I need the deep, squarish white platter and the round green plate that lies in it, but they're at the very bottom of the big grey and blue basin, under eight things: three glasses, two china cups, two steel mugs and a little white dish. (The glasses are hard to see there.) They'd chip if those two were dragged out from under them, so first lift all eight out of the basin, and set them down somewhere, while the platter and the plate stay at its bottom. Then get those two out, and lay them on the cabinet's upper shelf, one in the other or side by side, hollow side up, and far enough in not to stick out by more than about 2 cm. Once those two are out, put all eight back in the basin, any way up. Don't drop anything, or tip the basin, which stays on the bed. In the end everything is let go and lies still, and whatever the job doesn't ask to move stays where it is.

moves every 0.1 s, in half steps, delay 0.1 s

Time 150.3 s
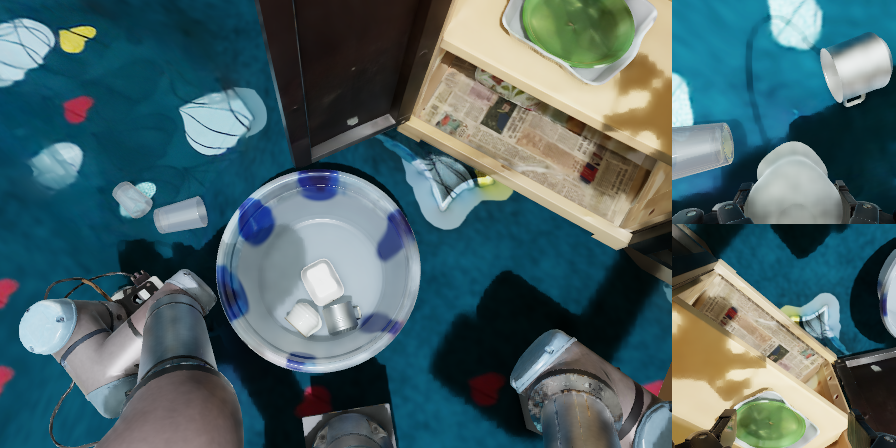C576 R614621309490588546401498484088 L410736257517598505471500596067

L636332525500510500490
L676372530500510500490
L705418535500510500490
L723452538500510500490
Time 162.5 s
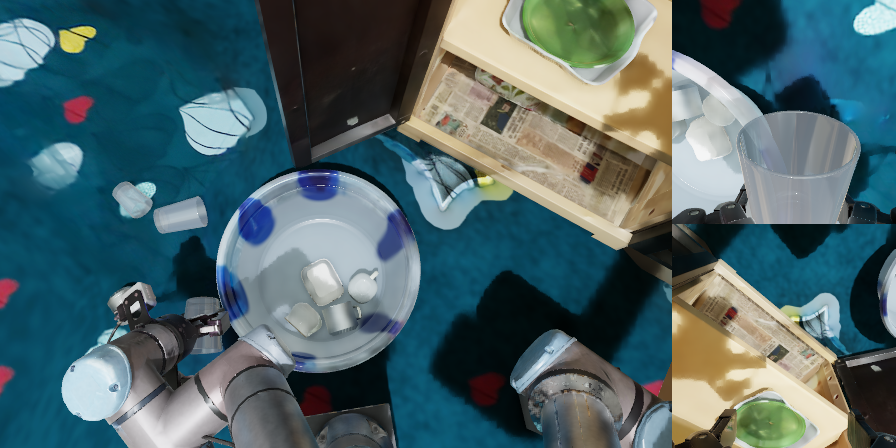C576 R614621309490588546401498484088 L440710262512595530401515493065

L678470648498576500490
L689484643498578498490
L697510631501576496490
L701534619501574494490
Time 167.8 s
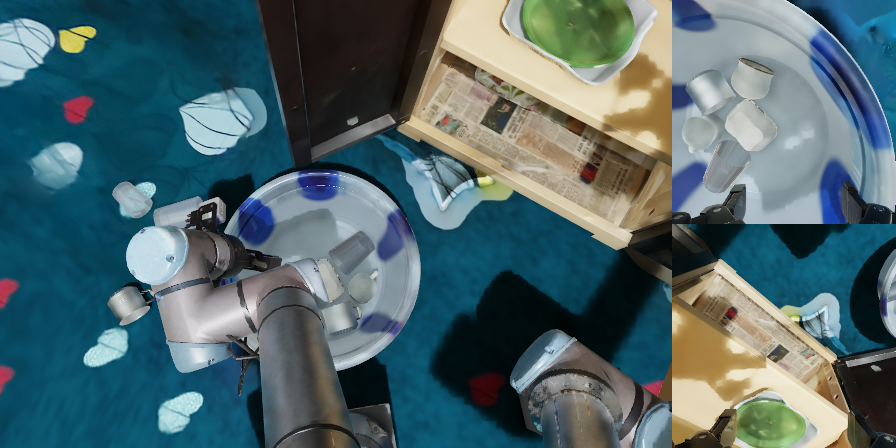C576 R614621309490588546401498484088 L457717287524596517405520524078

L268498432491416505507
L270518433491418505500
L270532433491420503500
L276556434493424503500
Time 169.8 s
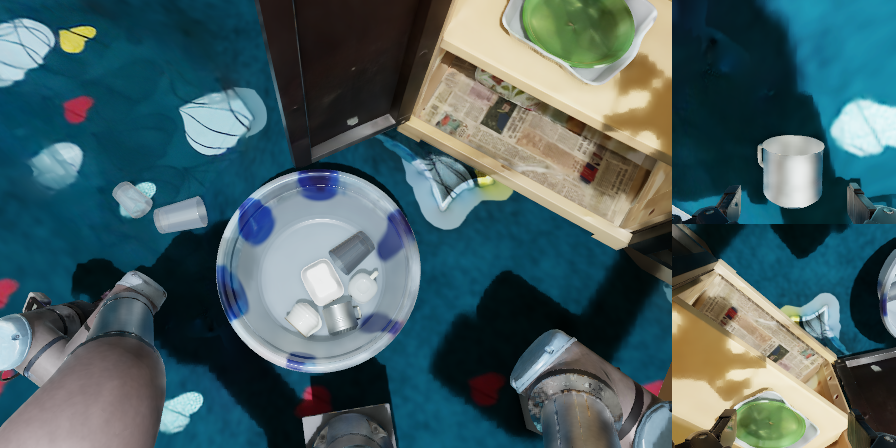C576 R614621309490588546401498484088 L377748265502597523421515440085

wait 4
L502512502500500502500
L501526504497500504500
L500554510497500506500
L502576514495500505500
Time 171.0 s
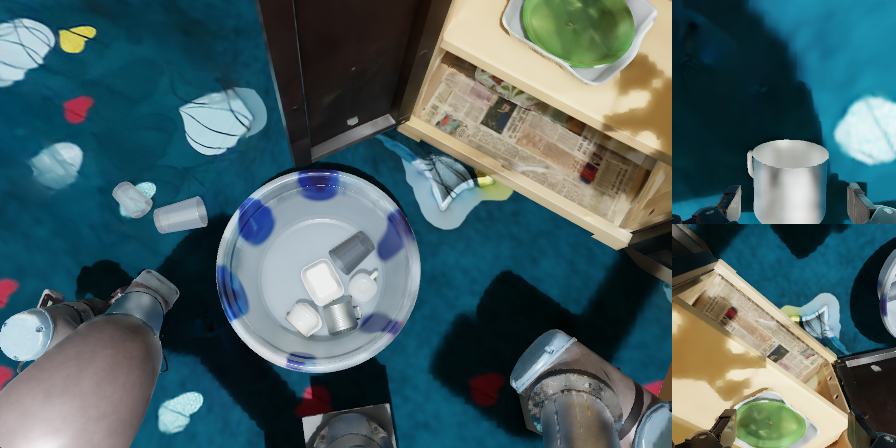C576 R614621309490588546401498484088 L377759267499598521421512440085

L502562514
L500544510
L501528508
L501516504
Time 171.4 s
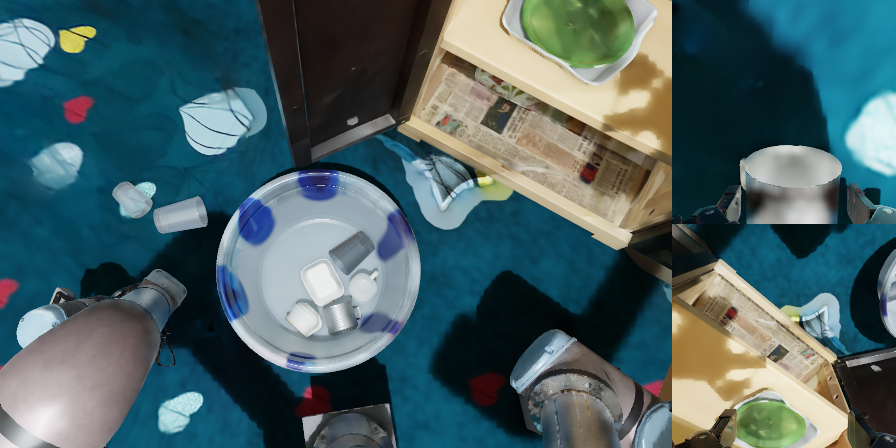C576 R614621309490588546401498484088 L377767269499598520421512440085

L502506502500502500460
L502500502500502500460
L502498500500500500460
L502496500
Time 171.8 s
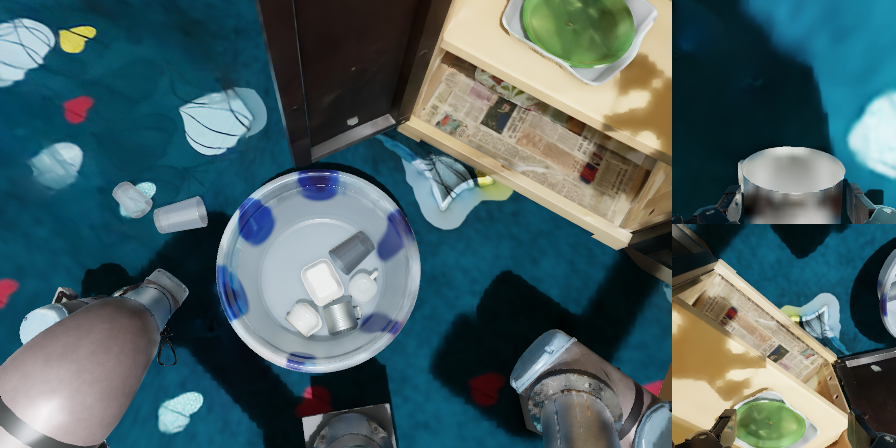C576 R614621309490588546401498484088 L377768269499598520421512440078

L502496500500500500460
L502496500500500500460
L502496500500500500460
L500496502
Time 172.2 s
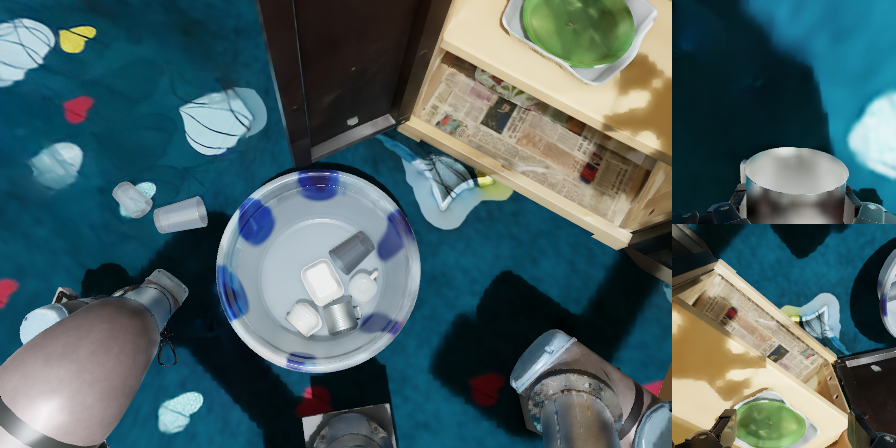C576 R614621309490588546401498484088 L377768269499598520421512440072

L500496502
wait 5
L500488500
L500474500
L510438504
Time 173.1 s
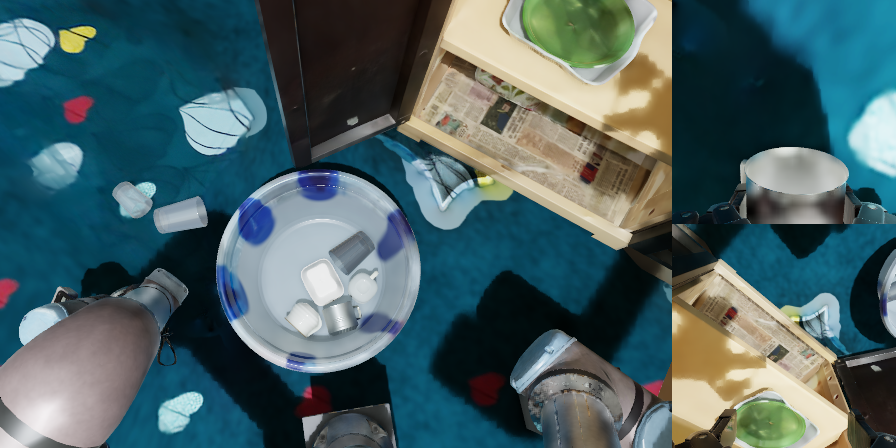C576 R614621309490588546401498484088 L377767269499598520421512440072

L519404505
L548366516
L575338525500502500490
L596320532
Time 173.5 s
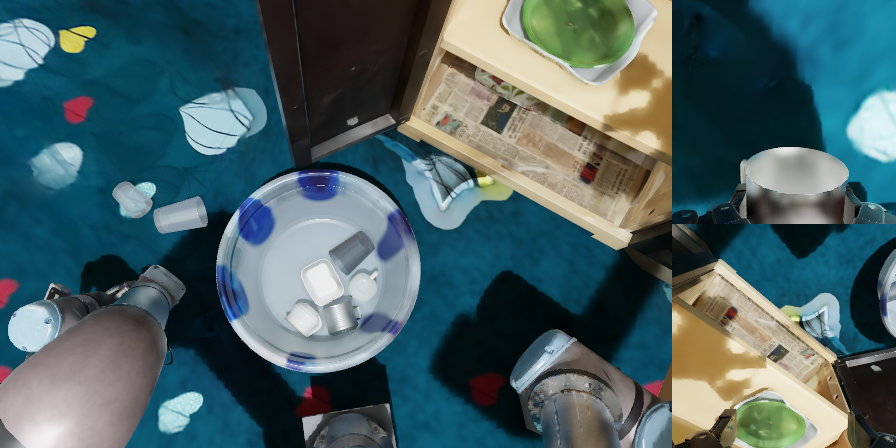C576 R614621309490588546401498484088 L379757270499598520421512440072

L611310537
L629312542
L640318546
L659338553500502500490
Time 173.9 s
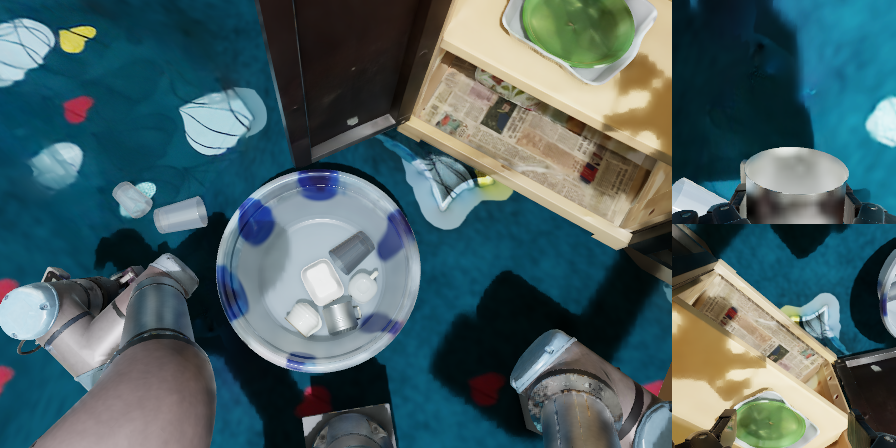C576 R614621309490588546401498484088 L391734275499598520421512440072

L677356558
L694388565500504500490
L705414569
L715446573
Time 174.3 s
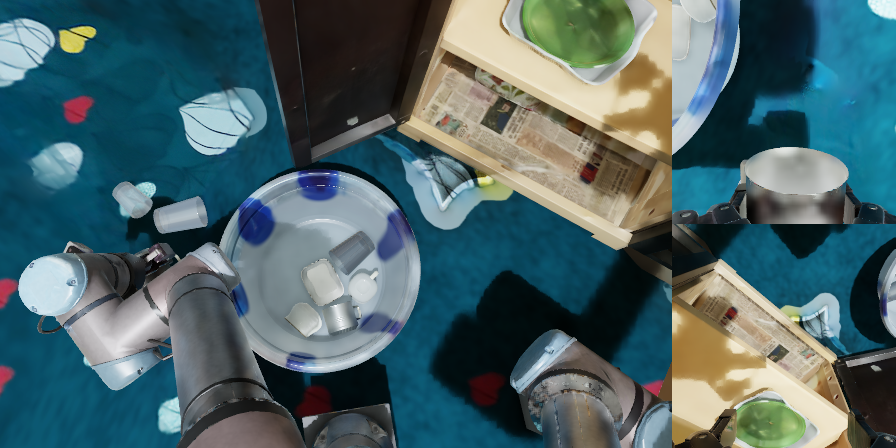C576 R614621309490588546401498484088 L412716283499598521420512441072

L720470576500504500490
L722498576
L722520576
L716548575500504500490
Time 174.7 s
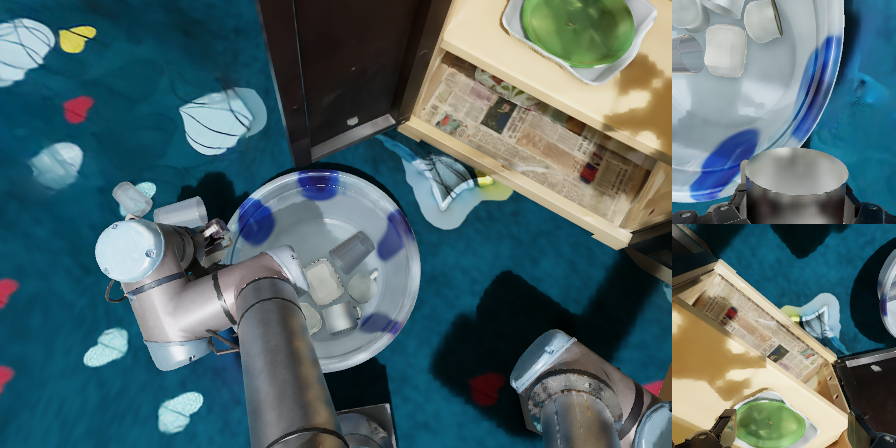C576 R614621309490588546401498484088 L438711292500598520419512442072

L711572572
L697604568
L686630564
L669652557500502500490
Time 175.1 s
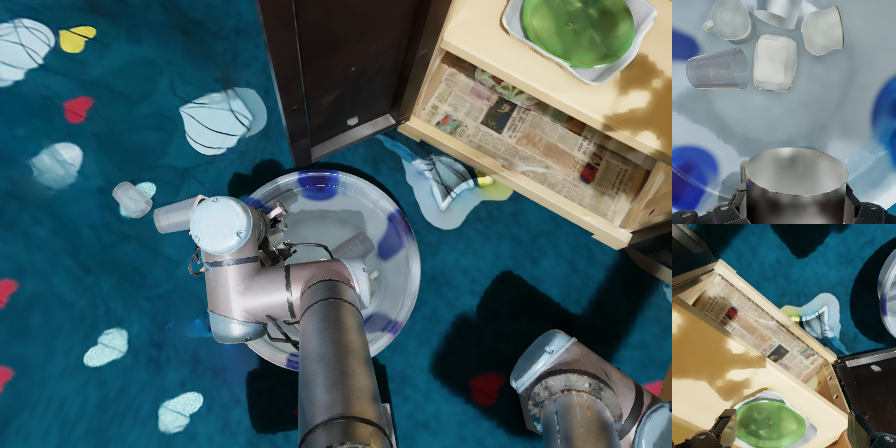C576 R614621309490588546401498484088 L464719302500598521418512443072

L657668553
L635670543
L616668536
L581656524
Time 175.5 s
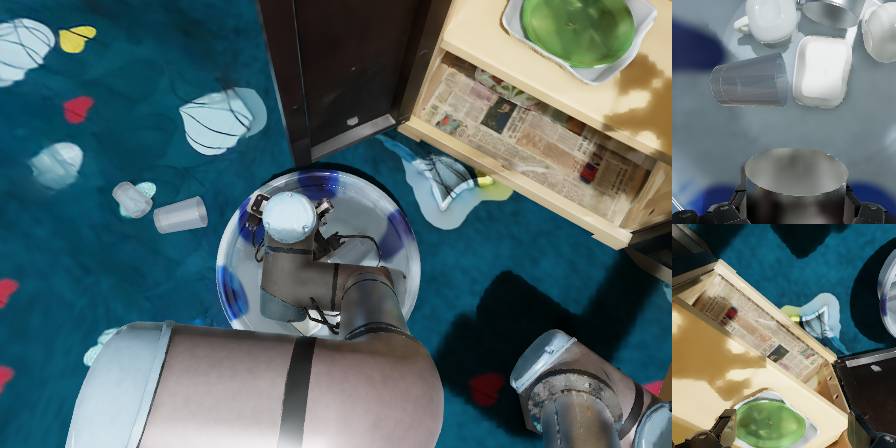C576 R614621309490588546401498484088 L483738309500598521418512444072

L552644515
L529628507
L514616502
L506592499
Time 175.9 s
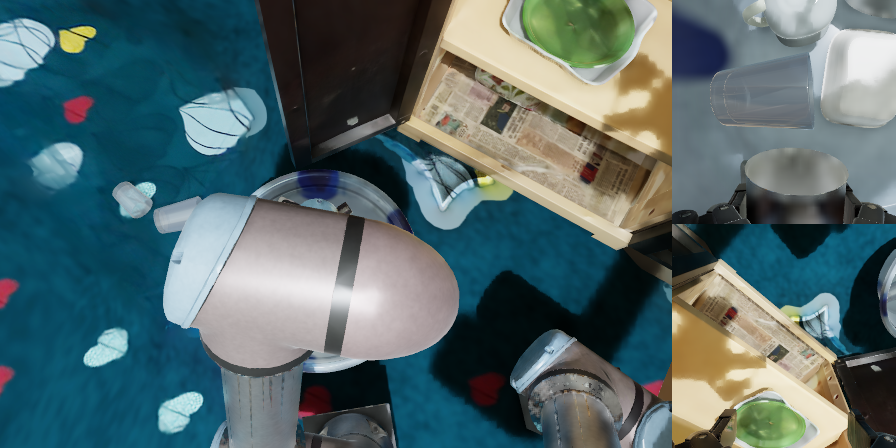C576 R614621309490588546401498484088 L491755311500598521418512444072

L502572498
L500548498
L500528500
L500516500
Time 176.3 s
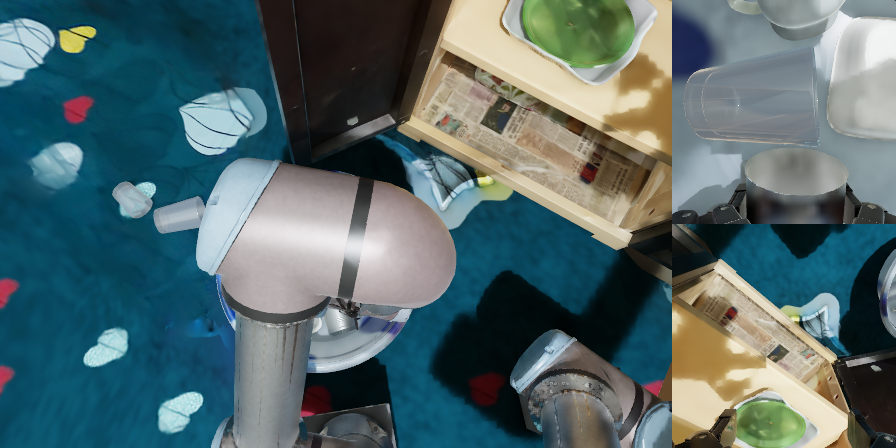C576 R614621309490588546401498484088 L491764311500598521418512444072

L500508500
L500506500
L500504500
hold
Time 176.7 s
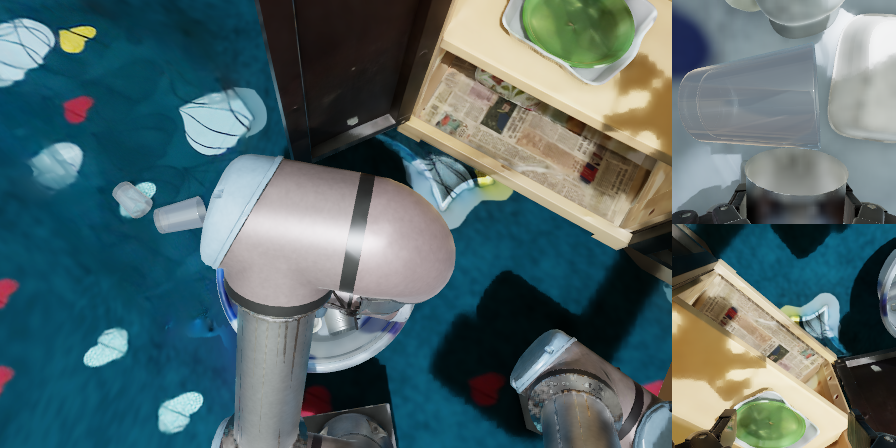C576 R614621309490588546401498484088 L491766311500598521418512444072

hold
hold
hold
L500500500500502500514
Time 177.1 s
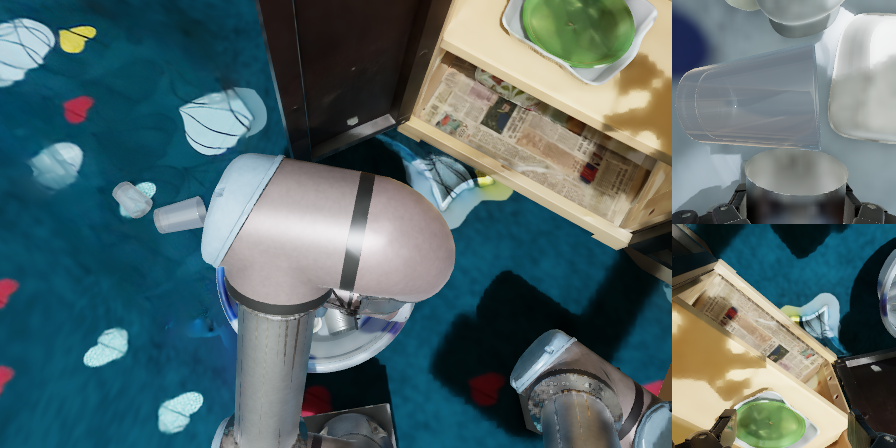C576 R614621309490588546401498484088 L491766311500598521418512444072

L500498500500502500513
L500498500500502500513
L500498500500502500513
L500498500500500500509
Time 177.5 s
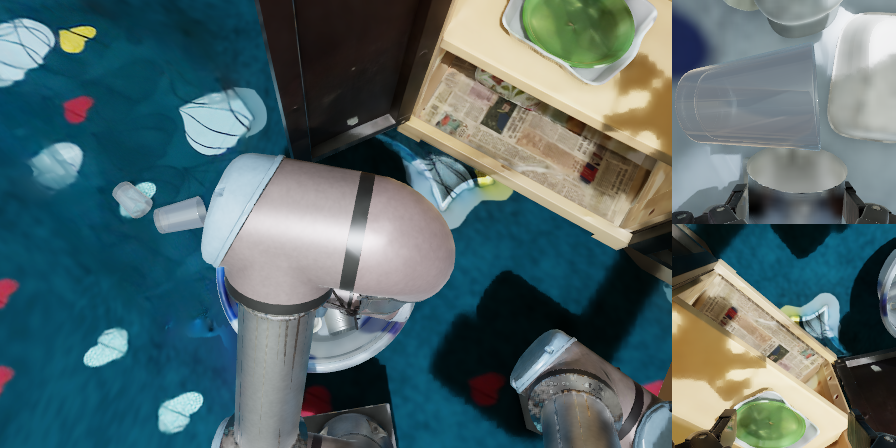C576 R614621309490588546401498484088 L491766311500598521418512445080

L498498500
L498498500
L499486496
L499476494
L494440489
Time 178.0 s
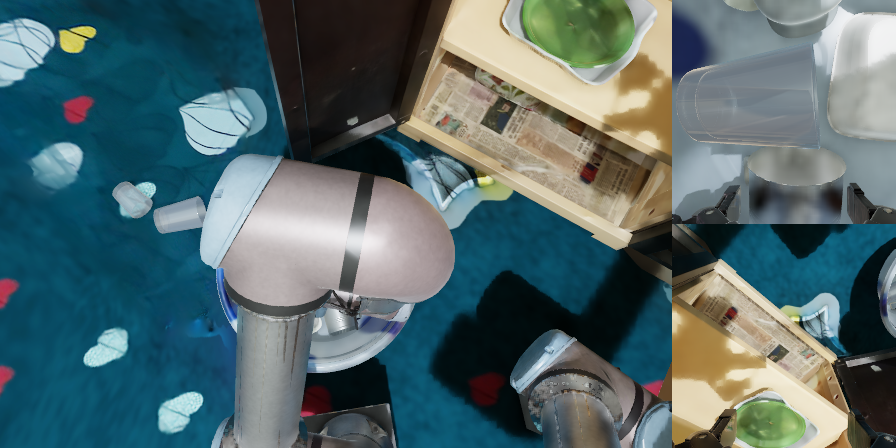C576 R614621309490588546401498484088 L491765311500598521418512445085

L486410487
L456372497499498504500
L428346506497496506500
L400328514496494510500
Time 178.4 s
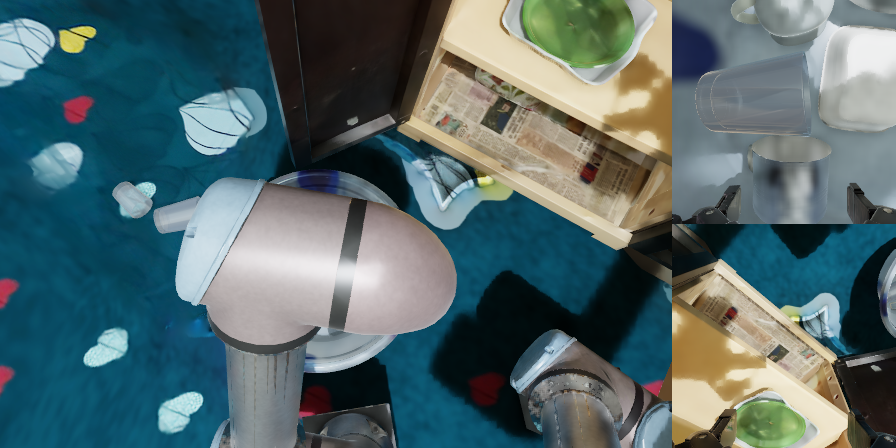C576 R614621309490588546401498484088 L489755311499598521418511444085

L383318521496494511500
L363322528496492513500
L349328531496492513500
L328350536495490515500
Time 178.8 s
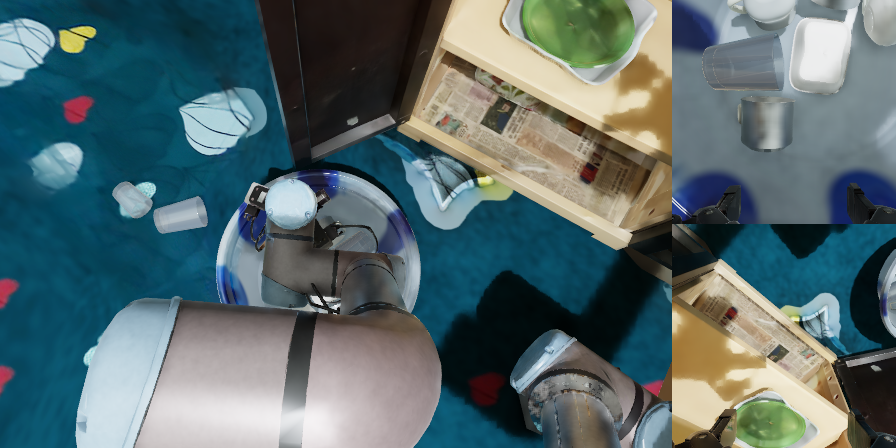C576 R614621309490588546401498484088 L476735313495598519419507442085

L313368539497490518500
L296398543497488520500
L285424547496486522500
L277454547494486521500
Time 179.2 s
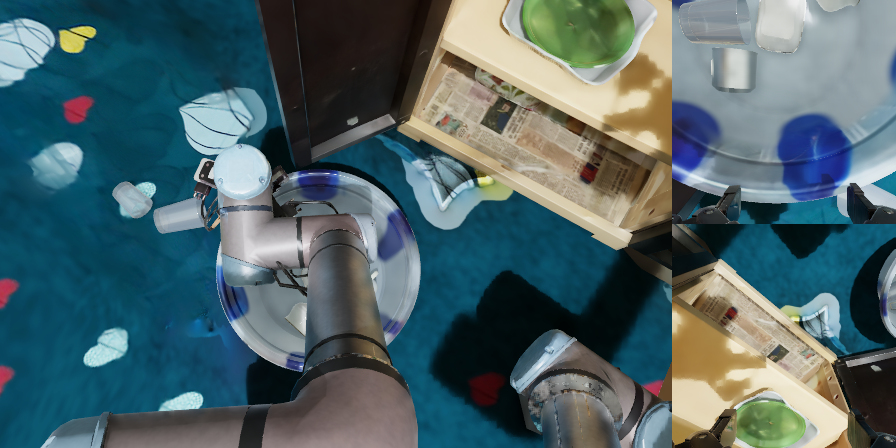C576 R614621309490588546401498484088 L454718318487598517421500438085

L273478549494486523500
L271506548494486523495
L271526548494486521495
L277554547494486521494
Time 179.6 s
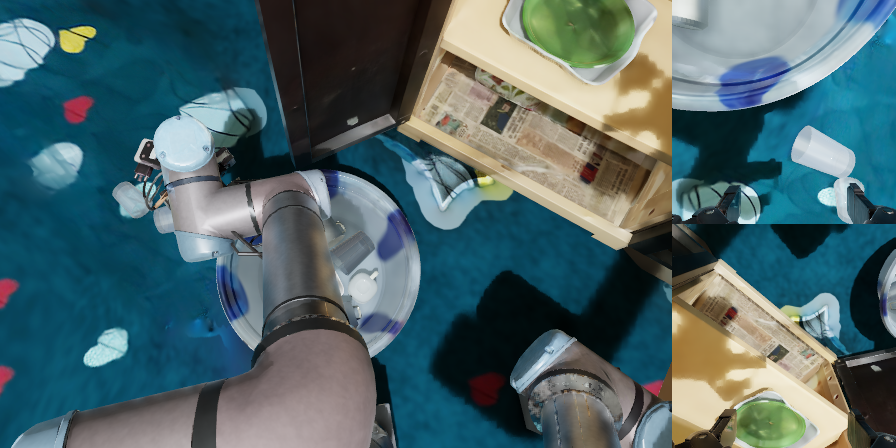C576 R614621309490588546401498484088 L427714324477596514425492434085

L283576546495488519490
L298606545495490517500
L311630541497490516500
L332642536498492514500
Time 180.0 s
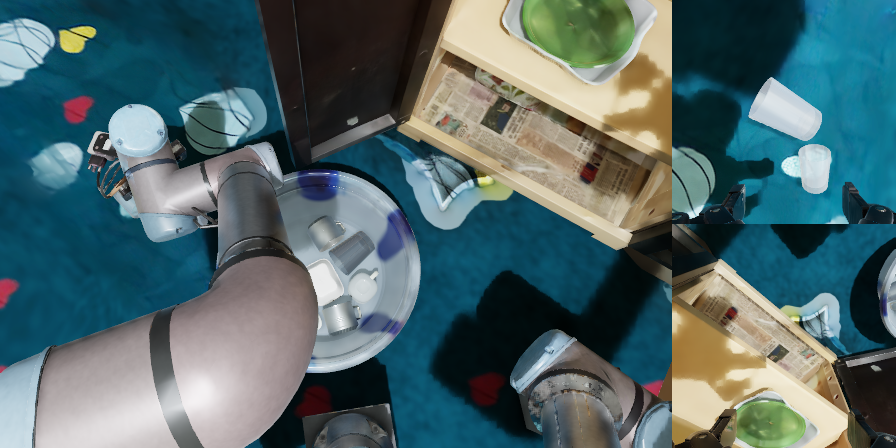C576 R614621309490588546401498484088 L401722330468594511430484430077

L351646532498492512500
L378634526498494510500
L399620521499496508500
L427596514499496506500
